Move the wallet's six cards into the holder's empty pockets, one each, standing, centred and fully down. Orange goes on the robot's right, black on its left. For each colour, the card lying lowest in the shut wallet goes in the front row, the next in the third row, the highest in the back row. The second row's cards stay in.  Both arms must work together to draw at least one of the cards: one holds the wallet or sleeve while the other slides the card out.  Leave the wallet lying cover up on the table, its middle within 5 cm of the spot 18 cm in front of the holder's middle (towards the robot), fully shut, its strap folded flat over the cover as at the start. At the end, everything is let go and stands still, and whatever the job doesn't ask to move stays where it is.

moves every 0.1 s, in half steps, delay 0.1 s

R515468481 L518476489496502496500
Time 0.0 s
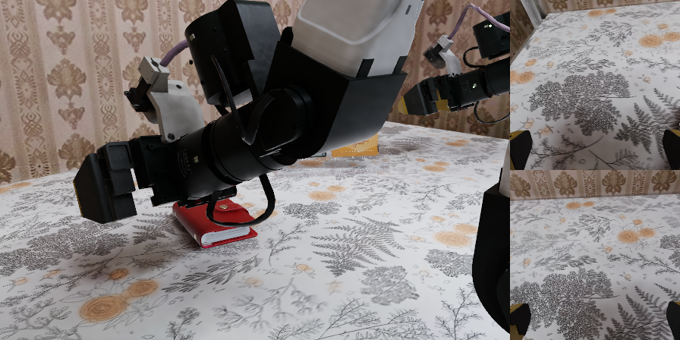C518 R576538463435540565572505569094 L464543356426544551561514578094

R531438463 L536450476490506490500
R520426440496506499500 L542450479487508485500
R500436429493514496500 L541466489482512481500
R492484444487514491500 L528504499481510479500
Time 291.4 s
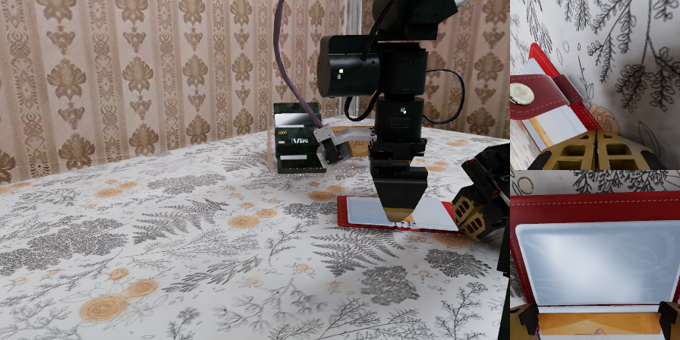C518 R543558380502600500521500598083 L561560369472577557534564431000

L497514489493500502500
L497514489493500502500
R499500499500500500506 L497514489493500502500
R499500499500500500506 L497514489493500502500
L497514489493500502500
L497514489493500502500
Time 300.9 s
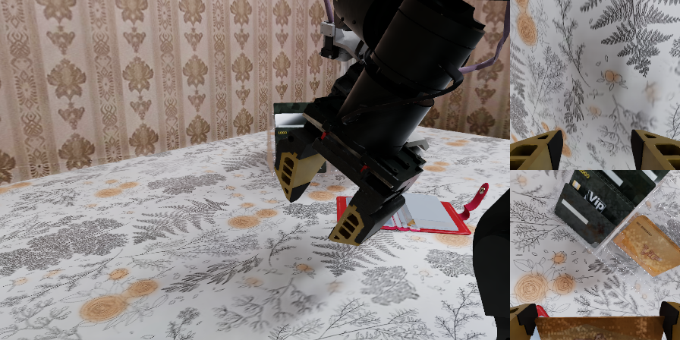C518 R535532405476574563572470562085 L509544340463588530566548442052

R506442522518520536500 L456464486
R506440522518520539500 L457462493503504497510
R508438524520522540500 L452464490501502496510
R514438529523524540500 L430462481500494494506
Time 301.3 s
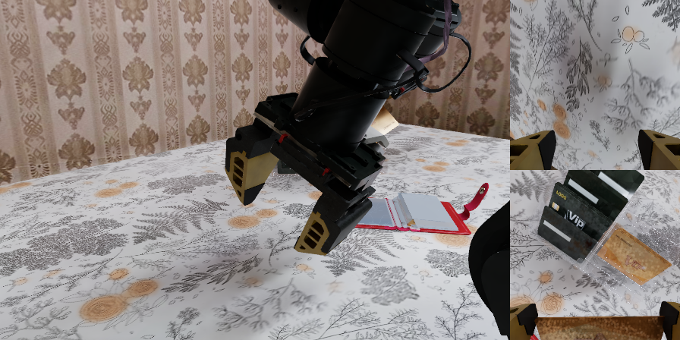C518 R536530409476566572579470553085 L499542334463589526571545446062

R509442522518520536500 L450464492
R511442524520520537500 L453464495503502497510
R514440526521522539500 L447464489503500497510
R517440532524524542500 L429460480500494497506
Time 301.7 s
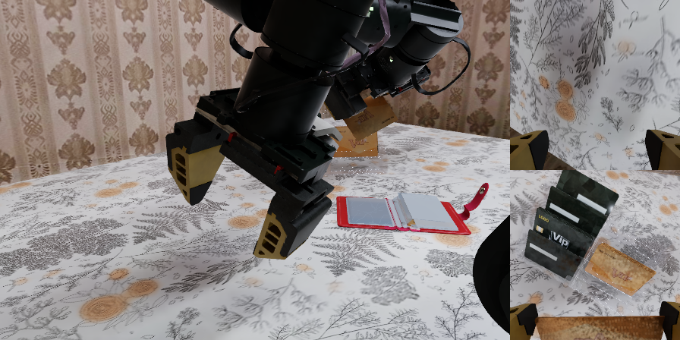C518 R537527413477557579585473544085 L489541330464591521576541450072

R514444526518520536500 L447462489
R518442533524522539500 L477468504504506501500
R523438540530528544500 L500474511506508500500
R526436551534532545500 L505476513506506500500
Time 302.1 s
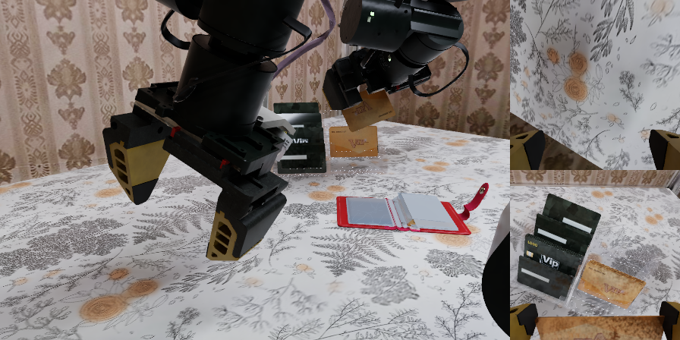C518 R538524416478547586591478535085 L481539327465592518579539453075

R528438558534534545500 L503476511506504500500
R528450564533532538500 L502476510504504501500
R524462566531530531500 L502478510504504501500
R515476569525524523500 L502482507
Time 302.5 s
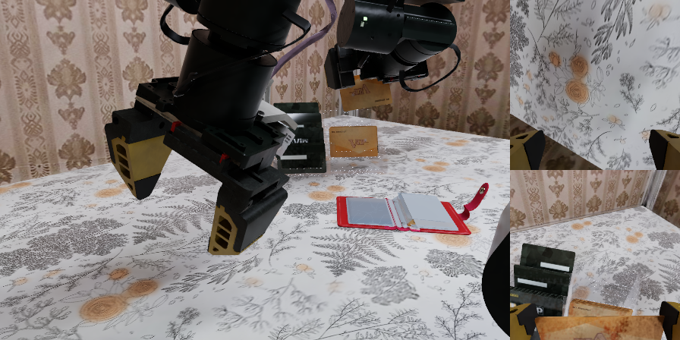C518 R540518423484533593597490521085 L481538327465592519578539452075

R508486570518520516500 L503488503
R503490568513514515500 L501492501
R499496559510510510500 L500494500
R500500547510508507500 L499496501
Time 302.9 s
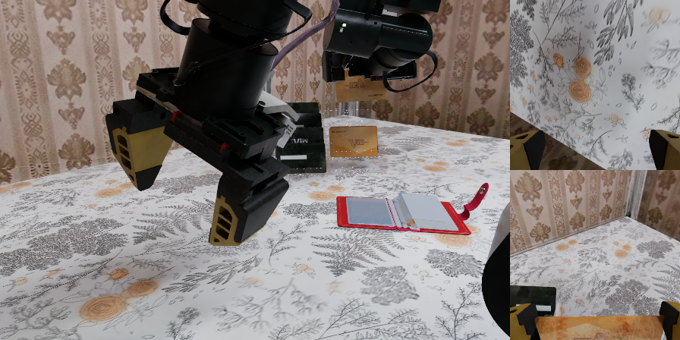C518 R542517436494526596600496507085 L482537328466592520578540452075

R500492527509504505500
R499494521509504505500
R502498518507504504500
R505500521507504504500
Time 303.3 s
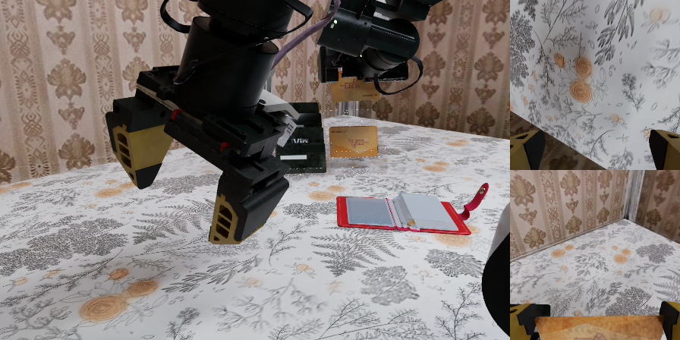C518 R541518441496525597600497505085 L482536328466592520578540452075

R505502524506504503500
R505502521507504501500
R504500520506504503500
R505502518506504503500
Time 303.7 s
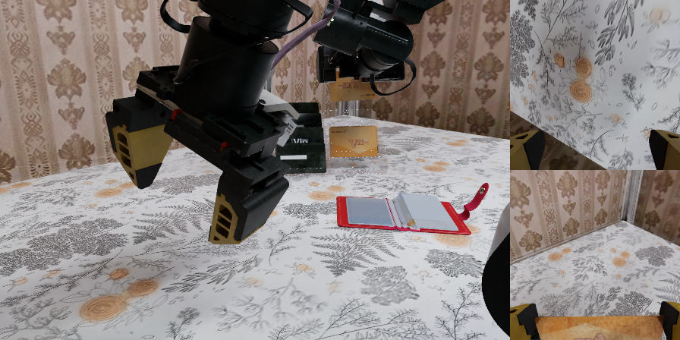C518 R541518444497524597600497504085 L482536328466592520578540452075

R505502513506504503500
R505504507506502503500
R506504503
R504504501
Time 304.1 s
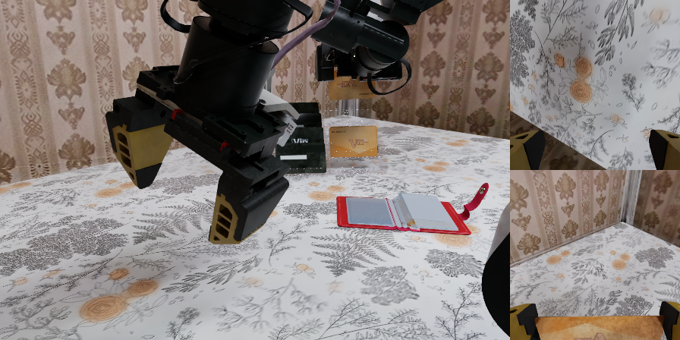C518 R541518446498524597600497503085 L482536328466592520578540452075

R507502501
R507500501
R507498501
R504492501
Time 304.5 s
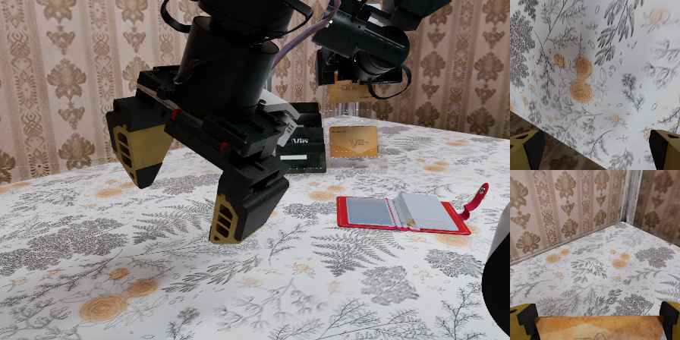C518 R541519447498523597600496503085 L482536328466592520578540452075

R501490501
R503492500
R503494500
R503494500
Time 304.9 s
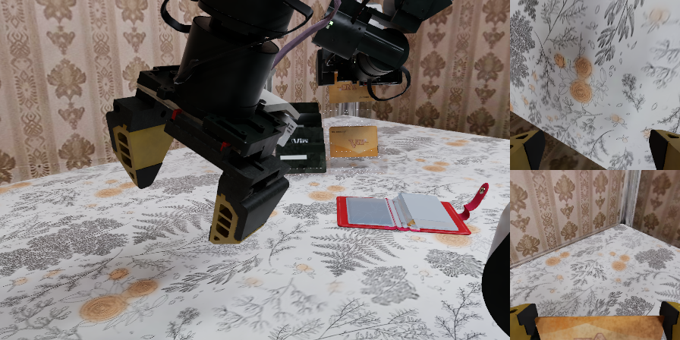C518 R541519447498522598600497502085 L482536328466592520578540452075

R500492500
R500492500
R500494500
R500494500
R500494500
R500494500
R500494500
R500494500
R500494500
R500494500
R500494500
R500494500
hold
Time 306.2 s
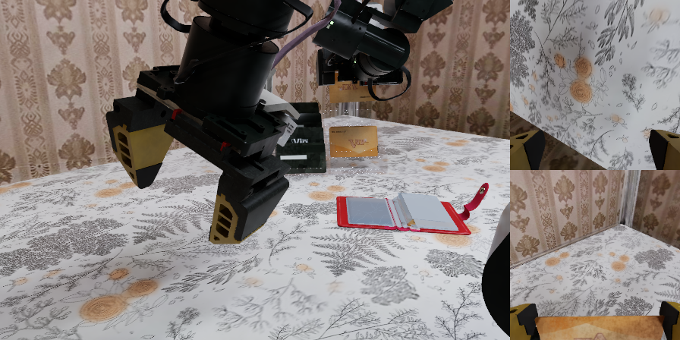C518 R541519447498521598600498502085 L482536328466592520578540452075

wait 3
R497512500
R496524502
R496536504
R496544504
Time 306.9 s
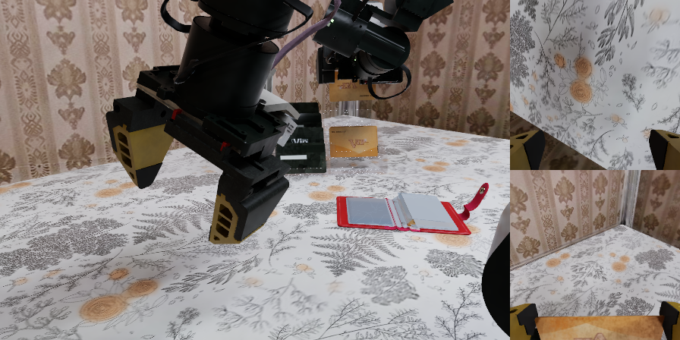C518 R541518447498521598600499502085 L482536328466592520578540452075

R499548504
R499550501
R497552500498500493500
R499554501498500493500
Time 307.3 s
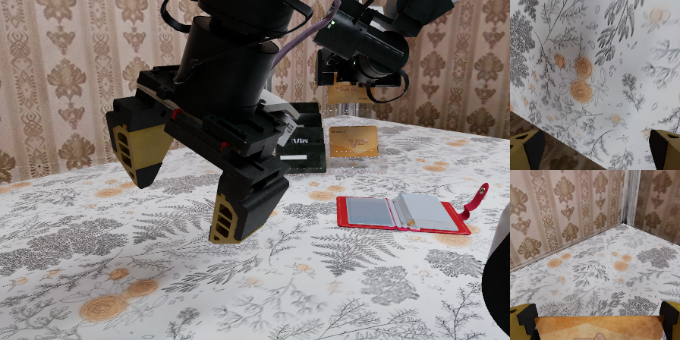C518 R541520447498521598600501502085 L482536328465592520578540452075

R499558501498500493500
R499564501498500493500
R500566500498500490500
R499562499498500490500
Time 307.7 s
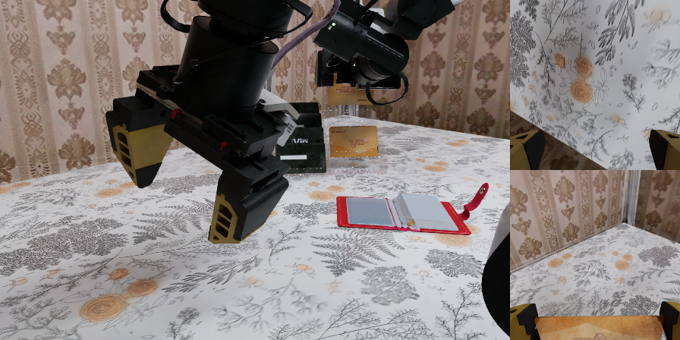C518 R541520447497521598600502502085 L481536328465592520578540452075

R499560499497500489500
R500558500498500490500
R500556500498500490500
R500556500498500490500
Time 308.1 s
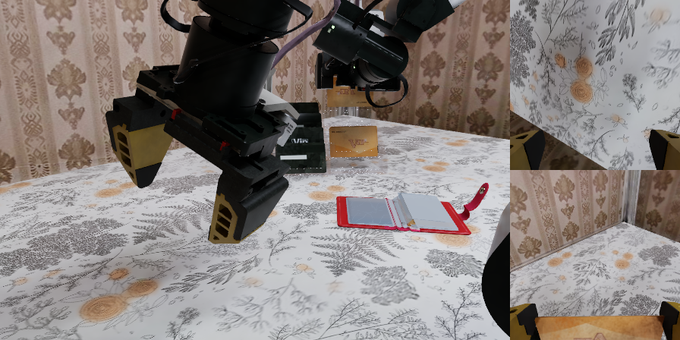C518 R541521447498521598600502502085 L481536328465592521578540452075

R500556500498500490500
R500550500498500490500
R500532500498500493500
R500530497494498495500
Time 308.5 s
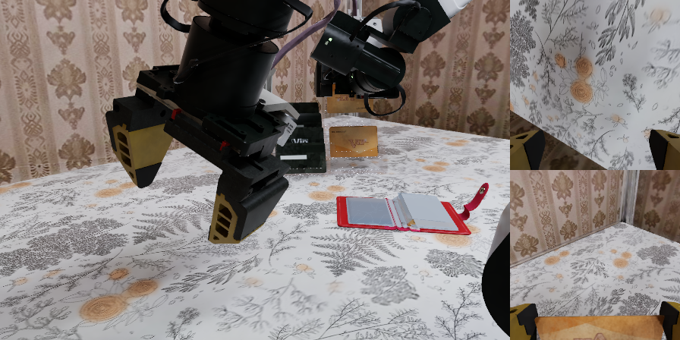C518 R541524448499519598600500501085 L481536328465592521578540452075

R500530497494496495500
R501512499
R497486500
R497486500
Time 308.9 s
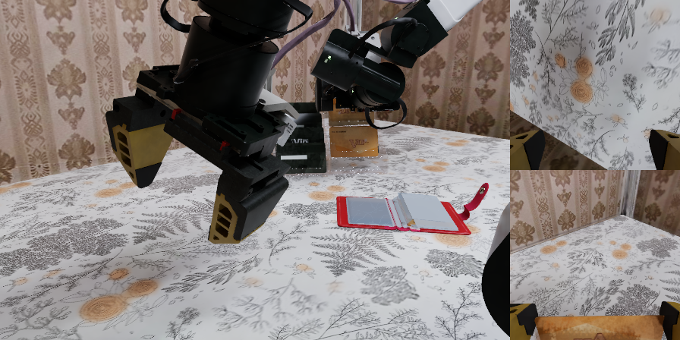C518 R541530447499521598600497502085 L481536328465592521578540452075

R497486500
R497486500
R499486499
R499486499
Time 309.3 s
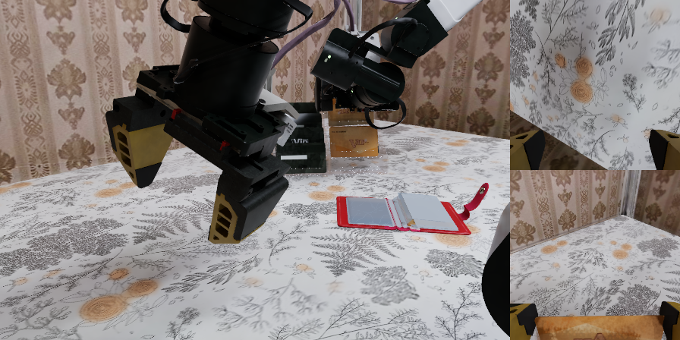C518 R541530447499521598600497502085 L481536328465592521578540452075

R500486500
R500488500
R500488500
R500488500
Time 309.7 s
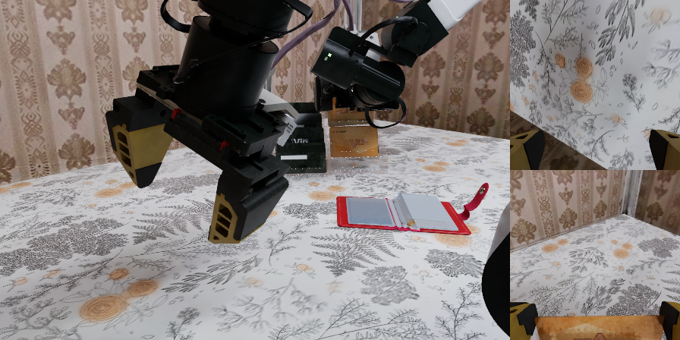C518 R541530447498522597600496503085 L481536328465592521578540452075

R501488501
R501488501
R501490501
R501494501
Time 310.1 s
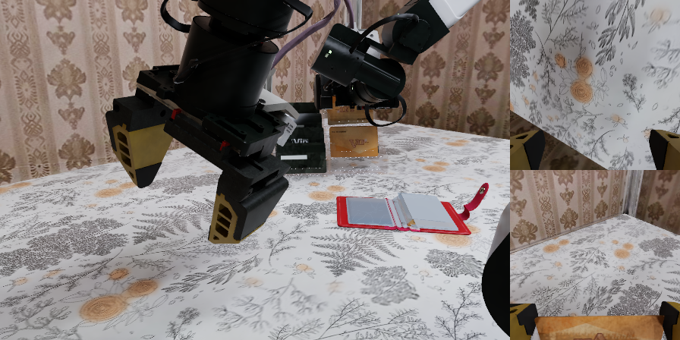C518 R541529447498522597600497503085 L481536328465592521578540452075

R501496501
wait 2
R500500503
R499502504
R499504507
R499506507
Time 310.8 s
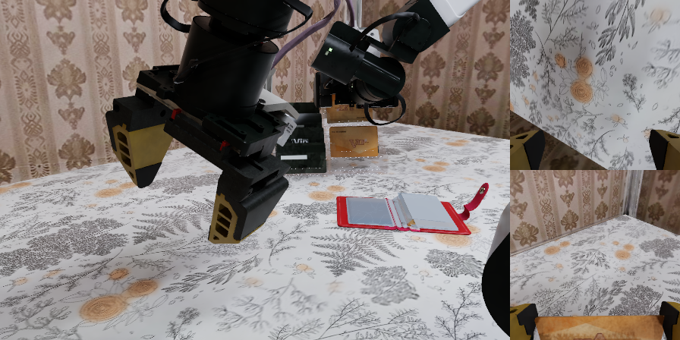C518 R541528447497522598600498503085 L481536328465592521578540452075

R500508508
R500510508
R500510506
R502510504
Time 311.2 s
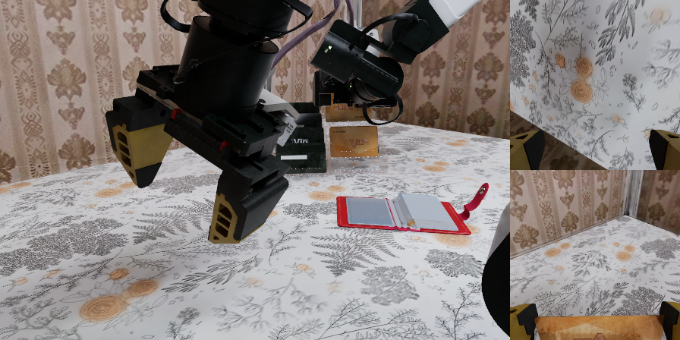C518 R540528448498522598600499503085 L481536328465592521578540452075

R501510501
R501510501
R501510501
R501508501
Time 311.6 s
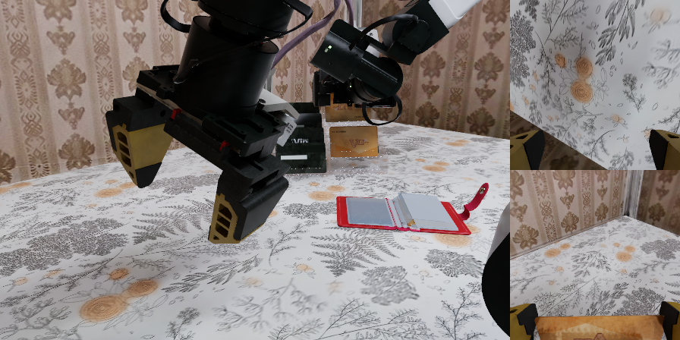C518 R540528449497521598600499503085 L481536328465592521578540452075

R501508501
R501508501
R500508500
R500508500
R500506500
R500508500
R500506500
R500506500
R500506500
R500506500
R500506500
R500506500
R500506500
R500506500
R500504500
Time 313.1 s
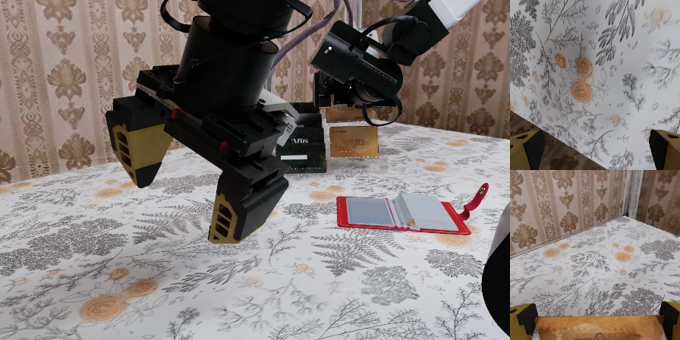C518 R540529449498521598600498503085 L481536328465592521578540452075

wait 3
R500502503497500500500
R499502504494500500500
R499504507493500499500
R497504509492500500500
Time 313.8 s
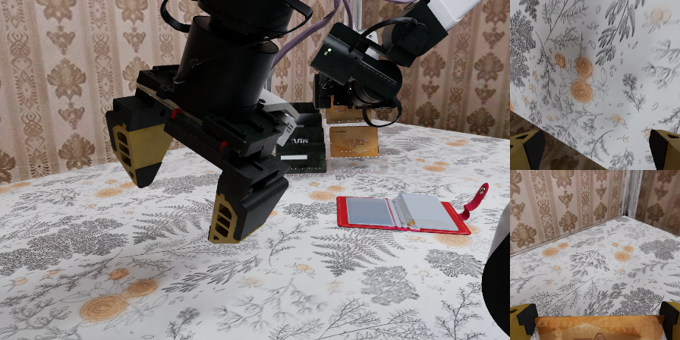C518 R541529449498521598600498502085 L481536328465592521578540452075

R495504506490500502500
R492502503490498505500
R490502502490498505500
R492504503490498505500
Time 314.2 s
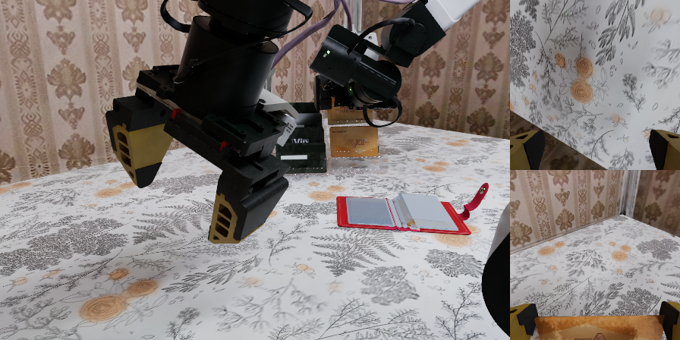C518 R541530450500522598600496501085 L481536328465592521578540452075

R492504503490498505500
R490502502492498503500
R490502502492498503500
R490504502492498503500
R490504502493498505500
R494502500496498504500
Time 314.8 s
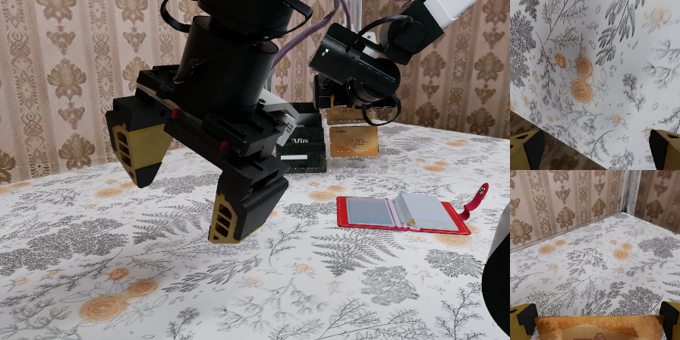C518 R541530451499524597600497502085 L481536328465592521578540452075

R496502499
R497502497
R497502497
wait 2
R499502499499498499514
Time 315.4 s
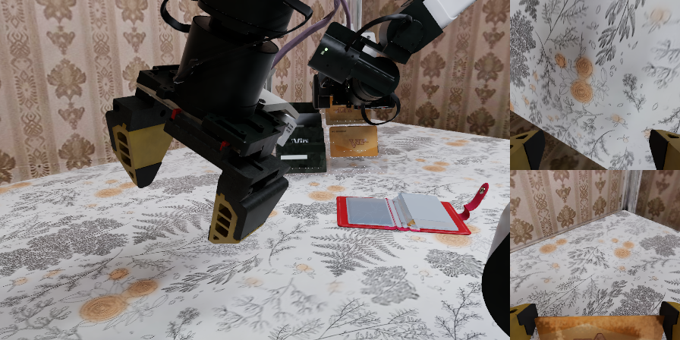C518 R541530451499525597600498502085 L481536328465592521578540452075

R499502499499498499507
hold
R503496500
R504494501
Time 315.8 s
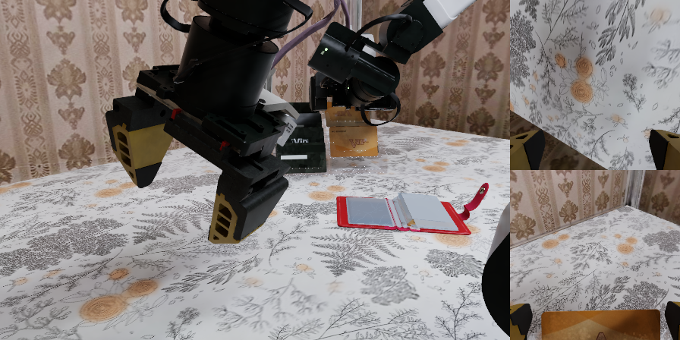C518 R540531451498528596600498503092 L481536328465592521578540452075

R504494501
R504494501
R504494501
R504494501
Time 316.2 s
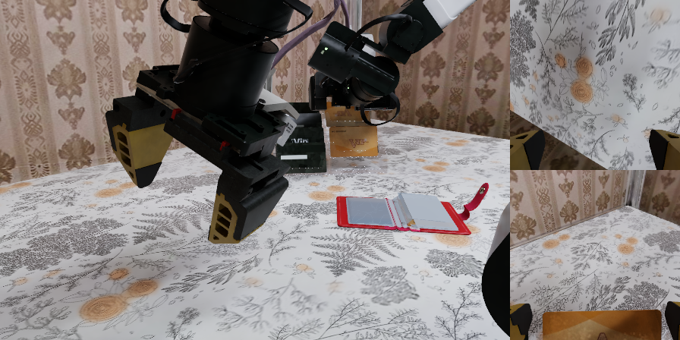C518 R540531451497528596600498503092 L481536328465592521578540452075

R506494500
R504494501
R503496500
R501496499
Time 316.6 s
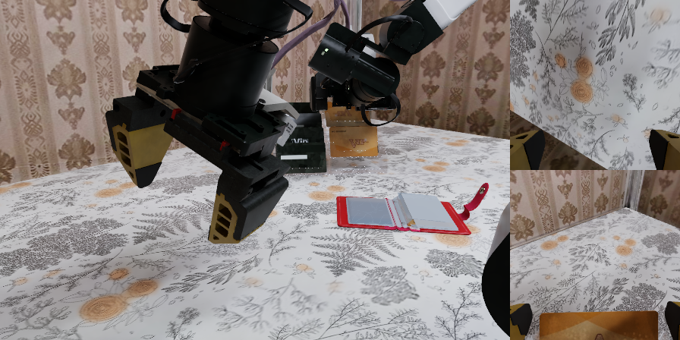C518 R540531451498526596600497503092 L481536328465592521578540452075

hold
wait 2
R500488494499500501500
R501480487496500502500
R501468482492502500500
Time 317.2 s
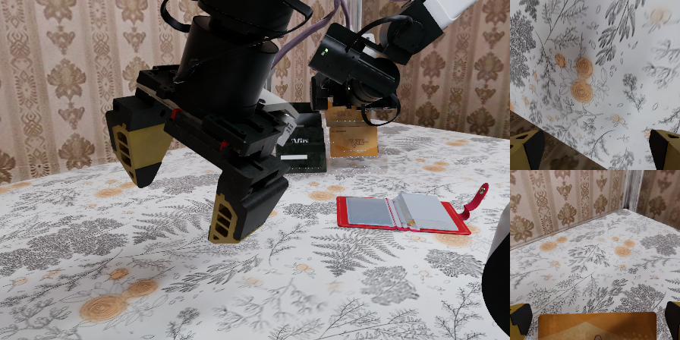C518 R541531451499526597600497502092 L481536328465592521578540452075

R498452479487502505500
R495440473478500506500
R503444467468496503500
R517452467459490497500
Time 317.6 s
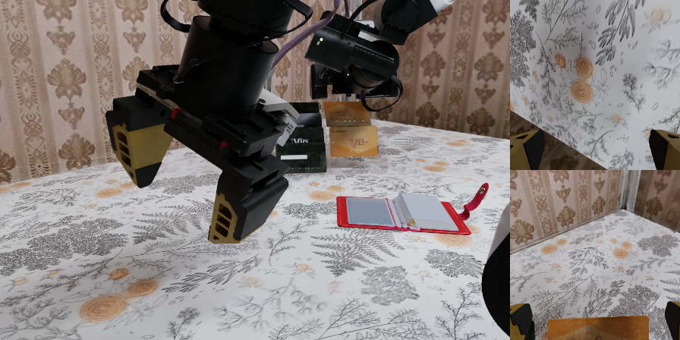C518 R540525449500530595600497501092 L481536328465592521578540452075

R530454468456486495500
R537458469459482494500 L525502515498496496500
R539468473463480493500 L551504531497492492500
R540488477467476488500 L572506543495488487500
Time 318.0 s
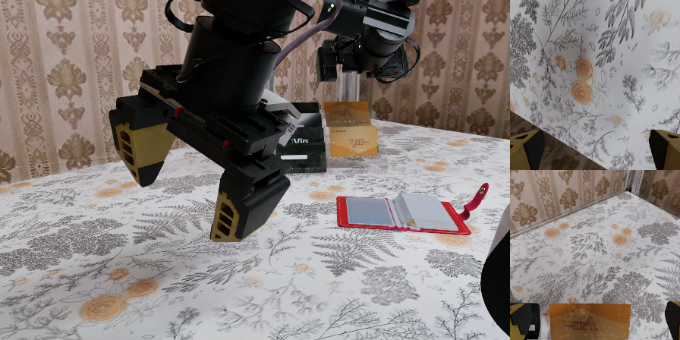C518 R542520446497543590600496506092 L482536329465591520577540451075

R528502479474480487500 L557506521495484487500
R525504482476478488500 L557506512494476486500
R525500485476478491500 L560510512491474483500
R535494486476474491500 L577512525489476482500
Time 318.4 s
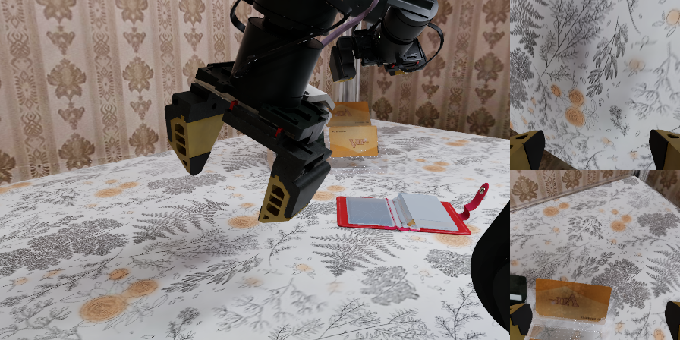C518 R547520443492553584598490515092 L491536337468592521578538451075

R521484489480480498500 L557514512489478482500
R517482488480478501500 L557518506487474482505
R515488484477476498500 L560516509487472482505
R525496482474474495500 L577516523485476481500
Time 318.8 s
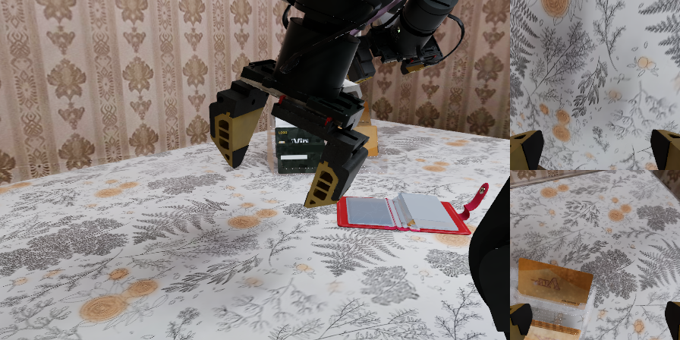C518 R554520442489562578595485526092 L502536344473594519583533455079

R515490487479480499500 L557514509487478485500
R516490485479478499500 L553514505484474485500
R519492482477476498500 L558516508484474485500
R526496481474474495500 L574516520482476484500
